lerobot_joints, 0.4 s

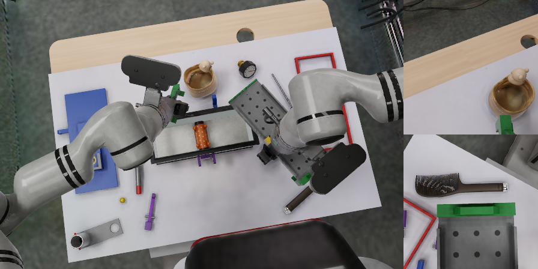R joints 74 78 -156 -108 80 70 -121, 238 -129 206, 0 -1 -100, -50 86 -1, 3. L joints -50 -97 137 94 -37 -69 -53, 385 63 178, 40 -19 -90, -41 -91 1, 7. Camera 155 35 984, 18 -3 -98, -17 -98 0
{"right_j1.pos": 73.6, "right_j2.pos": 77.6, "right_j3.pos": -156.0, "right_j4.pos": -108.3, "right_j5.pos": 80.0, "right_j6.pos": 69.6, "right_j7.pos": -121.4, "right_grip.pos": 5, "left_j1.pos": -50.3, "left_j2.pos": -97.4, "left_j3.pos": 136.9, "left_j4.pos": 94.4, "left_j5.pos": -37.2, "left_j6.pos": -69.5, "left_j7.pos": -53.4, "left_grip.pos": 11}

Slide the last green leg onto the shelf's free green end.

{"right_j1.pos": 73.6, "right_j2.pos": 77.6, "right_j3.pos": -156.0, "right_j4.pos": -108.3, "right_j5.pos": 80.0, "right_j6.pos": 69.6, "right_j7.pos": -121.4, "right_grip.pos": 0, "left_j1.pos": -54.5, "left_j2.pos": -89.6, "left_j3.pos": 139.5, "left_j4.pos": 102.3, "left_j5.pos": -54.5, "left_j6.pos": -56.7, "left_j7.pos": -23.7, "left_grip.pos": 0}
